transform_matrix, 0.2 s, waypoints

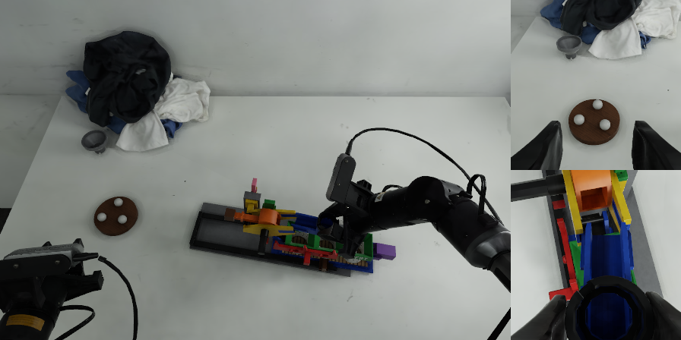R 319 -113 171, 26 47 -84, 93 -37 8, 40. L 233 319 256, 91 13 -40, 12 -99 -4, 38. Camera 18 25 774, 57 0 -82, 0 -100 0
right matrix: 0.272 0.928 0.256 0.319 0.801 -0.366 0.474 -0.113 0.534 0.076 -0.842 0.171; gripper: 0.040
left matrix: 0.402 0.122 0.908 0.233 0.016 -0.992 0.126 0.319 0.916 -0.036 -0.400 0.256; gripper: 0.038

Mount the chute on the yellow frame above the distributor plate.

right matrix: 0.271 0.930 0.247 0.320 0.805 -0.360 0.472 -0.112 0.528 0.071 -0.846 0.170; gripper: 0.029
left matrix: 0.408 0.116 0.905 0.233 0.009 -0.992 0.123 0.319 0.913 -0.043 -0.406 0.256; gripper: 0.039
